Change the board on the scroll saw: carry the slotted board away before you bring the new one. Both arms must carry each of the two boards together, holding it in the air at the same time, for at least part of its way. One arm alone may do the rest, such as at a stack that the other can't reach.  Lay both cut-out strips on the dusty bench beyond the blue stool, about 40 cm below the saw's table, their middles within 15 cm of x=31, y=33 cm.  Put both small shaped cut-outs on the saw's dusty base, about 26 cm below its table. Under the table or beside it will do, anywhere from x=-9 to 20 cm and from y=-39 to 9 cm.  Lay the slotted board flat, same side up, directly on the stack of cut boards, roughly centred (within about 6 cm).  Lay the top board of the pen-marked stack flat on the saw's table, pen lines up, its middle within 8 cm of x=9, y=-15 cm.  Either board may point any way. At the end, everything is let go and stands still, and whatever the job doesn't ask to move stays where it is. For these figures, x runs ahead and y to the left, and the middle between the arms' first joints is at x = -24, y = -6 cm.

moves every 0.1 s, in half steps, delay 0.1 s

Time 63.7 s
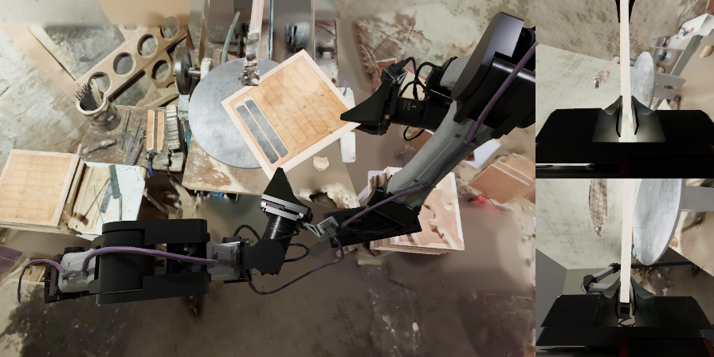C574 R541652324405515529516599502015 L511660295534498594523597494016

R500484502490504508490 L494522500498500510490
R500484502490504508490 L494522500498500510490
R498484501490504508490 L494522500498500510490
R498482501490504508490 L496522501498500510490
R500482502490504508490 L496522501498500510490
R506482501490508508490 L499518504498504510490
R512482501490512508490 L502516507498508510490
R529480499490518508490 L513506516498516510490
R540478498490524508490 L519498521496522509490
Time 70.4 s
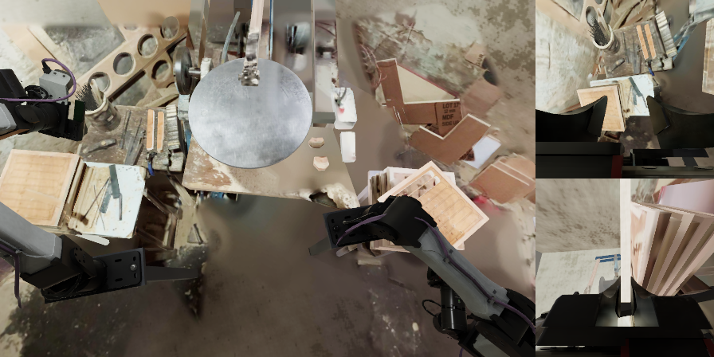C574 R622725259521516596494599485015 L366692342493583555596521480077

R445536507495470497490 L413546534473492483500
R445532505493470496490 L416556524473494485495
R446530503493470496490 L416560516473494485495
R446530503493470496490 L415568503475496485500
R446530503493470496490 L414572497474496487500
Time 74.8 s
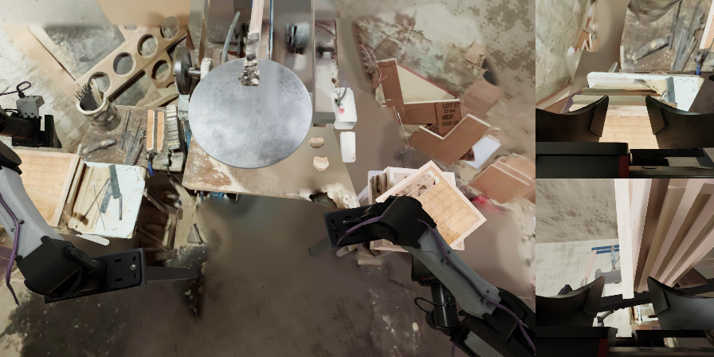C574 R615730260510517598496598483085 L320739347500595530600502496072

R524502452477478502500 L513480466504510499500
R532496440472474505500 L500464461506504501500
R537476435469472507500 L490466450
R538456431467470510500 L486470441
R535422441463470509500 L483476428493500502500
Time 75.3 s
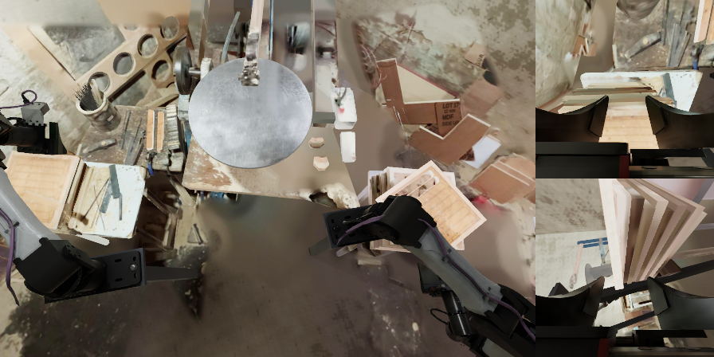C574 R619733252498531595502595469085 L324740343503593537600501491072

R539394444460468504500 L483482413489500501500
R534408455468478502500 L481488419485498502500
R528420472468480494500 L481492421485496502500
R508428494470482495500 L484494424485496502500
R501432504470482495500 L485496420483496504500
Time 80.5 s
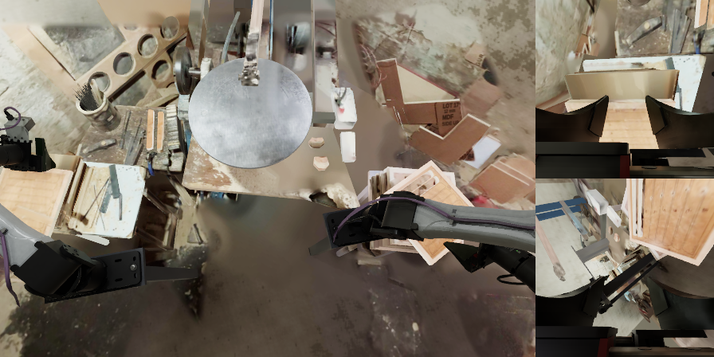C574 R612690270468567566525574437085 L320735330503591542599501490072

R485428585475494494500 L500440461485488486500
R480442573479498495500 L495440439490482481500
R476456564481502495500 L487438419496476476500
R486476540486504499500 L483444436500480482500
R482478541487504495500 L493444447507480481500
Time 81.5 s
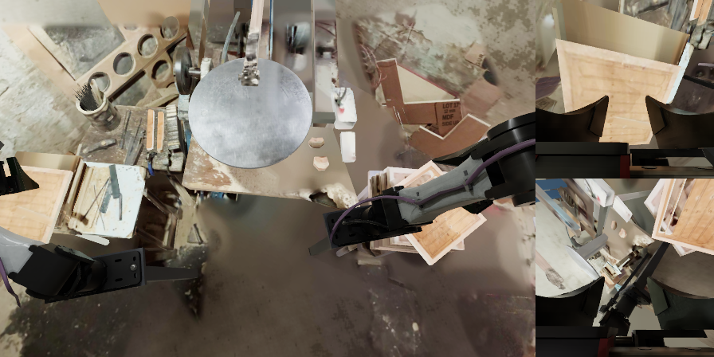C574 R599669296469582547540557428085 L315730308511591540598483512072

R452480546493502488500 L507446456516478477500
R470484536495502488500 L508448467513484481500
R469488532497504487500 L508448467513482481500
R461494532497504487500 L512446468515482481500
R443492537498500485500 L515444458518478478500
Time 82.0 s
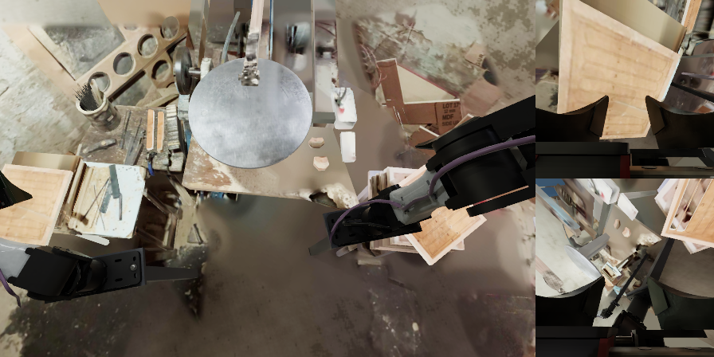C574 R588665303472585544544552427085 L314728298514587548593472523072

R466492529499502487500 L510446469515484483500
R469498525501506488500 L509446471516482484500
R461504523501506488500 L513446472517482482500
R440504526501500486500 L516444467520480478500
R466500522501502486500 L510446476516484484500
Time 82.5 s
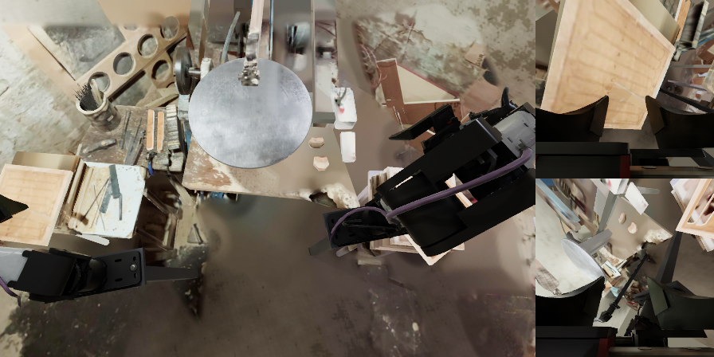C574 R573663308474586544550551430085 L315726289515582556586462532072

R470506521503506488500 L512446476517482482500
R464512520502506490500 L514446479519482482500
R446516519503502488500 L517446473522478479500
R470508521503504488500 L513448483519484482500
R472508522505508489500 L513448481521482481500
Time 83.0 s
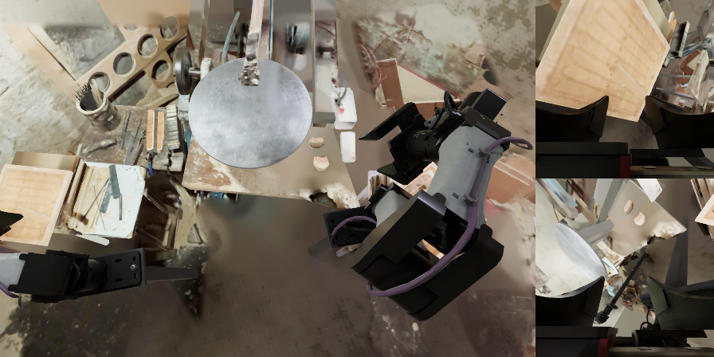C574 R558664308473586543556550434085 L315725280514575564578451540072

R465510524504510491500 L515450483524480479500
R456514520504506491500 L518450486526480478500
R452508525508508492500 L520456478529474474500
R453506530508512492500 L525462475532472469500
R467504533508514494500 L528466488528478472500
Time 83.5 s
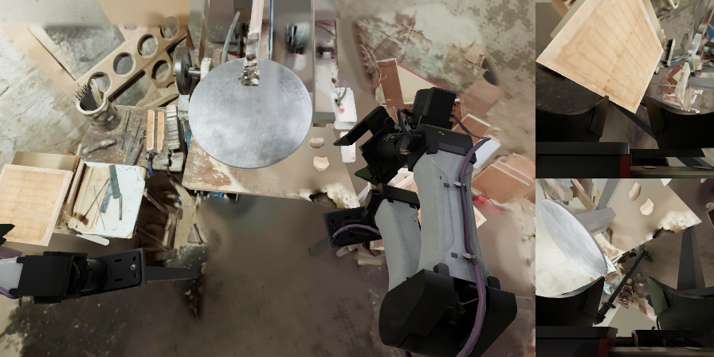C574 R545667306472587540561549438085 L314721272509568573567442546072

R464498536510518492500 L531476491531476467500
R457492541512520493500 L531482491535474466500
R465490541514516493500 L527484500532480471500
R460486546516520494500 L520486495532478469500
R451484548518524492500 L511484497534476469500
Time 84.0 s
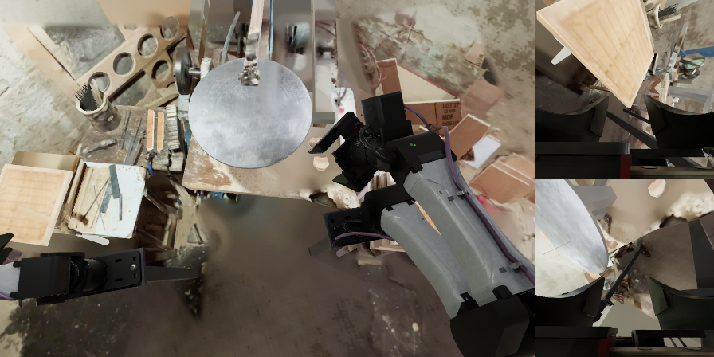C574 R533668304471589536565546439085 L317722266505556583551427546072

R452482544518516494500 L507480504531480475500
R446472550523520498500 L514486503532480471500
R437460561530524503500 L513488505534480469500
R420452556532516504500 L509492506534480469500
R409444558536518513500 L515492506533478467500
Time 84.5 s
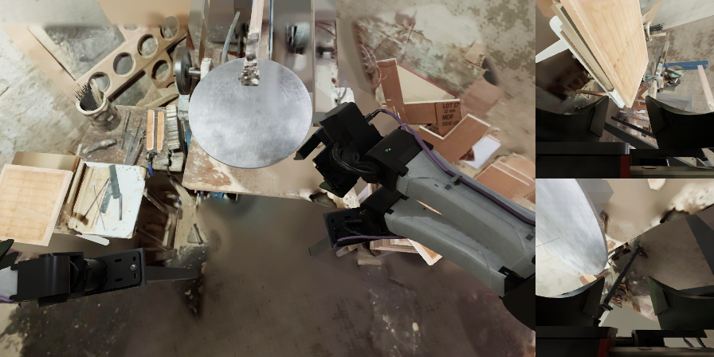C574 R524671300477591535569541440085 L317726262500544590537417541072

R401438558537520517500 L515490508533478467500
R392436551537518524500 L511490507532478469500
R412438554533518523500 L504484507529482474500
R409438551532518529500 L506484508527482474500
R401438543530514530500 L505484505527482474500
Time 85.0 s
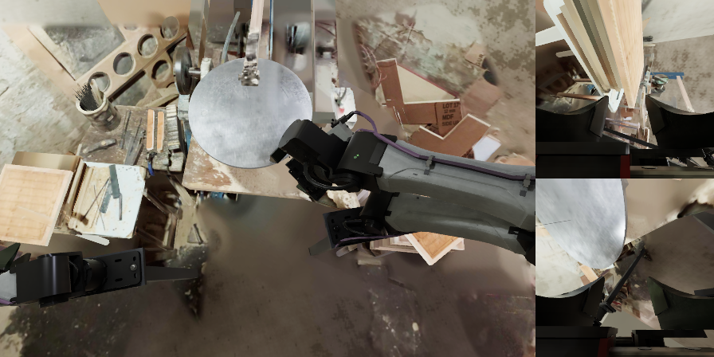C574 R511668300476588542568546443085 L320731261495533594521408533072

R381434532531508534500 L505490503530480472500
R398434536527510532500 L505486505527482476500
R396436536525512533500 L507482506525484475500
R389434532524510537500 L503478505524484477500
R375434522523506539500 L499480504524484479500
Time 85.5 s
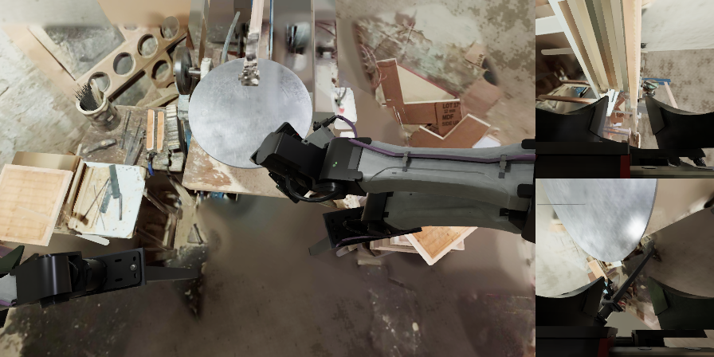C574 R498666298469583547565554447085 L321735260490525596511404526072

R395438525522508536500 L501478504519486480500
R390434528519508540500 L503478505519488480500
R384434529518508542500 L499476506517490482500
R368436525518506544500 L500480506517488482500
R387438523517506539500 L501476504516490484500
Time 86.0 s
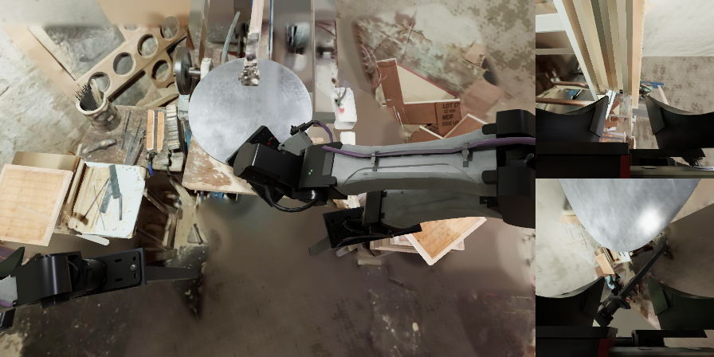C574 R485664297460578549560562450085 L321736259486520597505402521072

R385436531516506541500 L499474506514492485500
R377434537517506546500 L500476506514494487500
R365438538517504548495 L498474508511494488500
R386438535516504541500 L496474507511494490500
R387434546518502544500 L497474505511494490500
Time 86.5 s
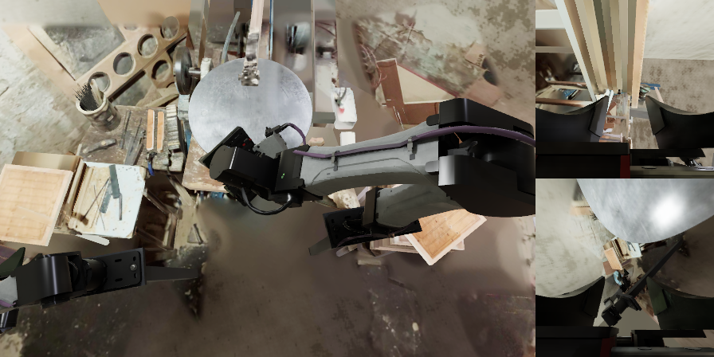C574 R470663298451572550553570452082 L322736259485518597501402519072

R383432557517500546500 L497476505510496492500
R374440566519498546500 L495476505510496494500
R395442556517498539500 L495476505510496492500
R398438561520496542500 L497474505510494492500
R398436571524494545500 L499476506508494492500
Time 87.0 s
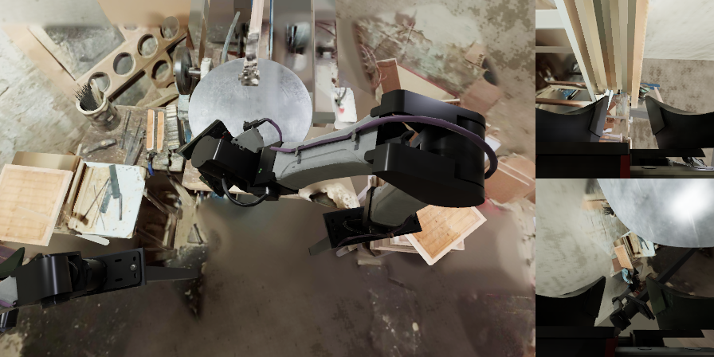C574 R458663303443564551545576454081 L322736259485518597501402518072

R390442586527494548500 L499476506508494492500
R410442570525494541500 L495476505508496494500
R414436571528494544500 L483472502506496500500
R418430572532494545500 L482472500506496500500
R420438581532494545500 L484472500506496500500
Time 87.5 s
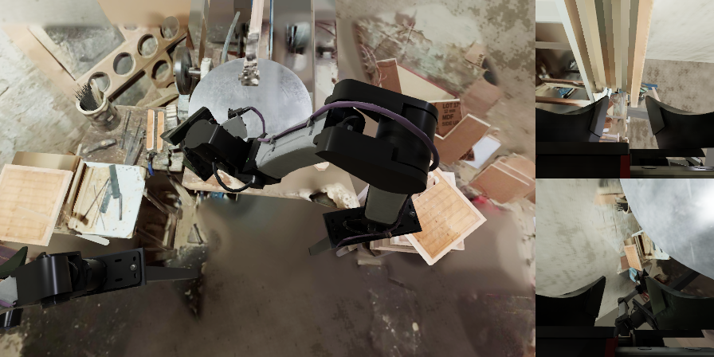C574 R448664312435554553537584460081 L324737260485518597498402517072

R435442570530496538500 L484472500506496500500
R444438560530496538500 L483472502506496500500
R450434553530496536500 L483472502506496500500
R454440552529498534500 L484472500506496500500
R460444552527500532500 L484472500506496500500
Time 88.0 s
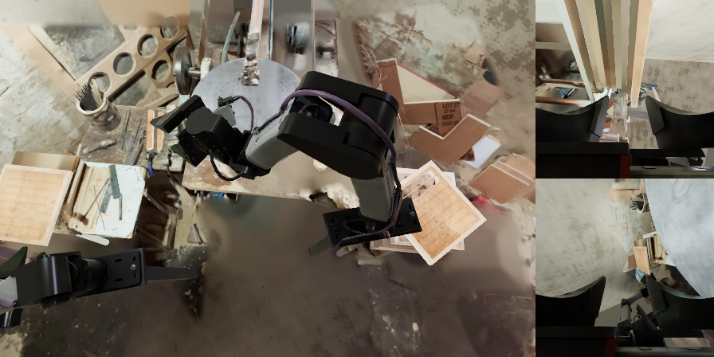C574 R440664322427541554527591468081 L324737260485518597498402517072

R463446549526500529500 L483472502506496500500
R468446539522500526500 L483472502506496500500
R472448538522500526500 L483472502506496500500
R473450541522502526500 L483472502506496500500
R474454545522502526500 L484472500506496500500
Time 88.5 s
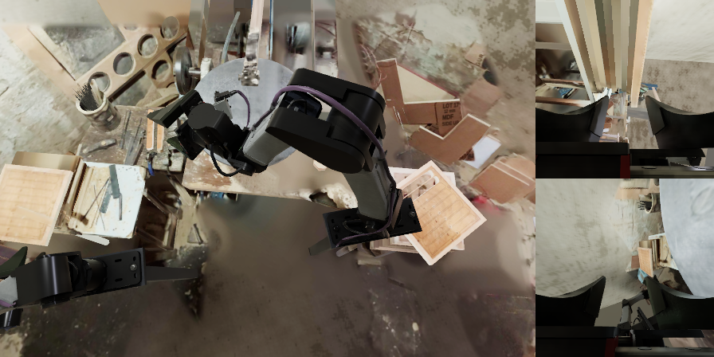C574 R438663326424535555523594473081 L323736260485517597498402517072

R475456543523502524500 L485474500506496500500
R477452535521502524500 L487476501
R478450530519502521500 L488478499
R479450526517502521500 L490480500
R479452526517502521500 L490480500
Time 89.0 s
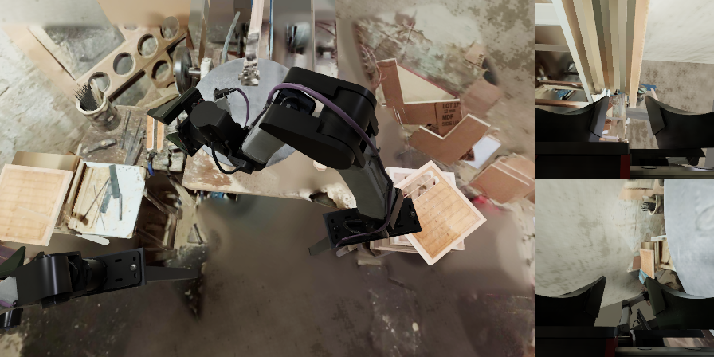C574 R438664328423531556521595476081 L323736260483516597498401516072

R479452528517504521500 L490480500
R481454528517504521500 L490480500
R481456528516504518500 L490480500
R481456528516504518500 L490480500
R481458528516504518500 L490480500
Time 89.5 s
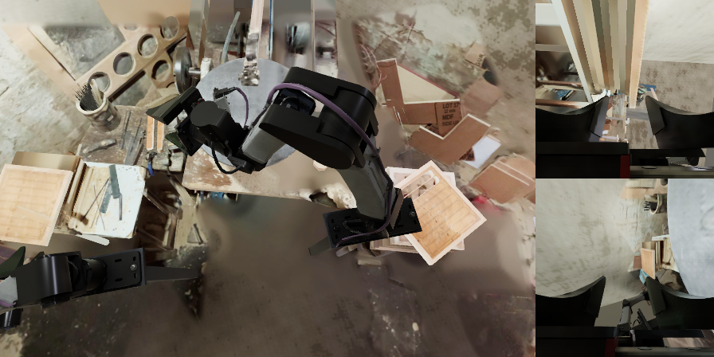C574 R437663328423530555520595476081 L323736260483516597498401516072

R481458526516504518500 L490480500
R481458526516504518500 L490480500
R481458526516504518500 L490480500
R481458526516504518500 L490482500
R481458526516504518500 L490486500
R485460525514504518500 L488488499
R491462520513504516500 L490490498
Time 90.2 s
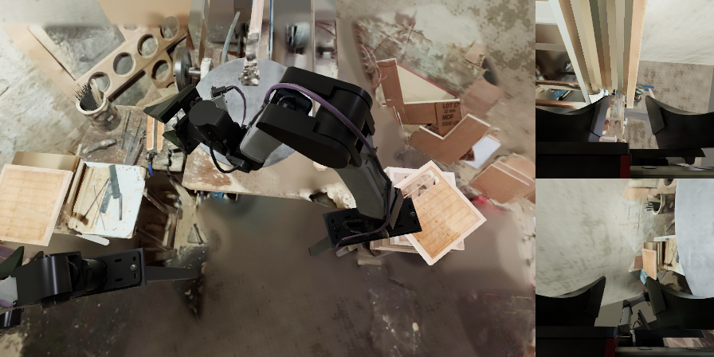C574 R436662329422528556518596478081 L323734260483514597496401514072

R495468513509502513500 L490492498
R496472509508502510500 L490492498
R496474507506502510500 L490494498
R496474507506502510500 L492494500
R496474507506502510500 L494494500
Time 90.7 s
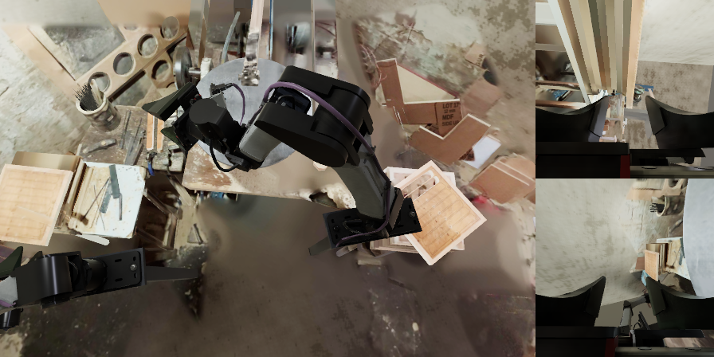C574 R435661330422525557517597480081 L323734260483514597496401514072

R496474507506502510500 L494494499
R496474509506502510500 L494494499
R496474509506502510500 L494496499
R496478507506502510500 L494494499
R499482506504502507500 L494494500
R499484506504502507500 L494494499
R499486506502502507500 L494494499
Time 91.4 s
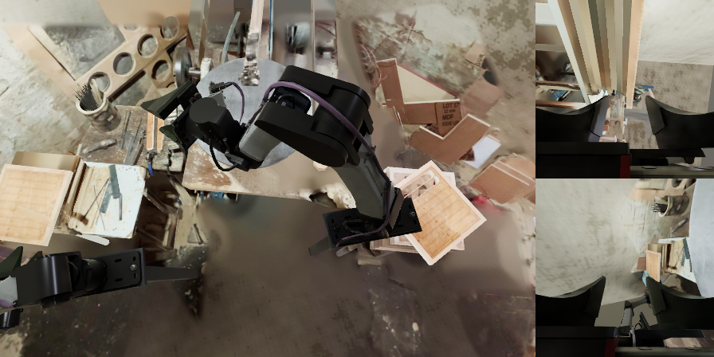C574 R435659330421523557515597481081 L322734260483514597496401514072

R499486504502502507500 L494496500
R499486504502502507500 L494494499
R499486504502502507500 L494494500
R499486504502502507500 L503494521498508501500
R499488504502502507500 L510494542500514502500
R499488504503502505500 L511496540500514502500
R499490504 L513498547500516502500
R500492502 L515498541500514502500
R500492502 L516498535500514502500
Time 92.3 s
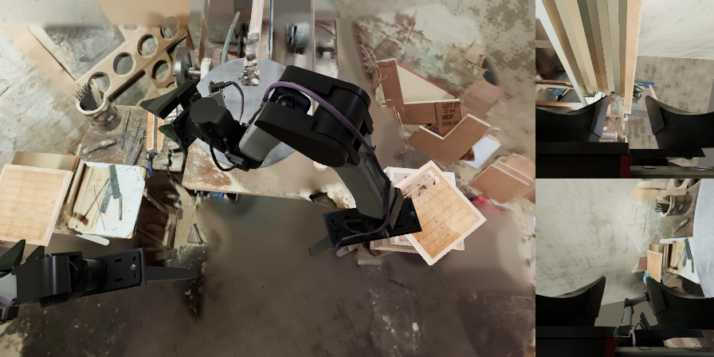C574 R435658331421522557514597482081 L324733265488514598497401514072

R499494504 L514498526500510500500
R500492502 L515498524500508500500
R500492502 L513500522498508500500
R500492502 L515500522498508500500
R500492502 L509500521498508501500
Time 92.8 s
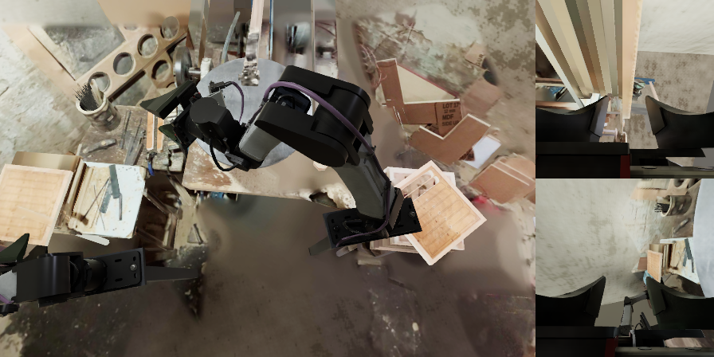C574 R435658331421522557514597482081 L326733270494514599497401513072

R500492502 L503502513499506506500
R500494502 L498502508499504506500
R500494502 L497502505499504506469
R500496502 L497500505497504503469
L499498506497504503460
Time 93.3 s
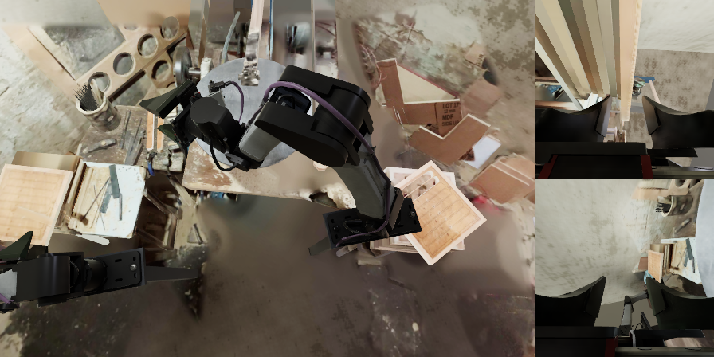C574 R435658331421521557513598482081 L327733271496514599498401513051

L503494505498504501474
L503492505498504501468
L503490505498504501482
L502490507498504500486
L503490505498502500486
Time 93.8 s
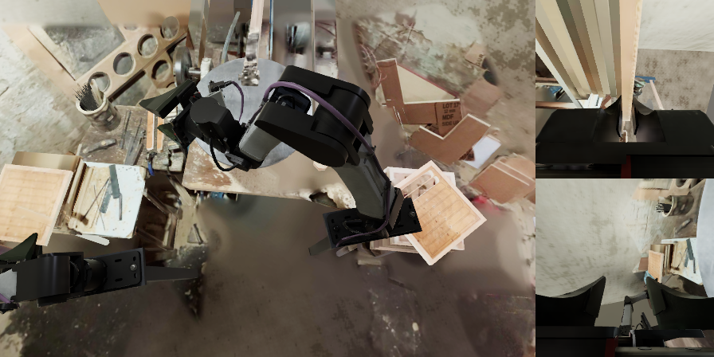C574 R435658331421521558513598483081 L327732271496514599499401514015

L501492504498502500487
L501492504
L501494504
L501494504
L499494504
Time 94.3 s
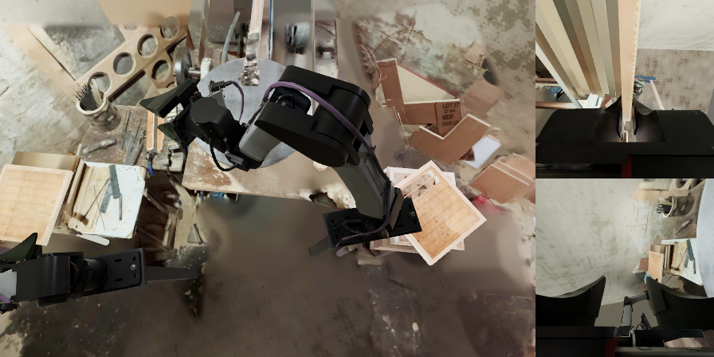C574 R435658331421521558513598483081 L327732271496514599500401514015

L499496504
L499496504
L499494504
L499496504
L499496504
L499496504
L499494504
L499496504
L501496504
L499496504
L499496504
L499496504
L499496504
L499496504
L499496504
L499496504
L499496504
L499498504
hold
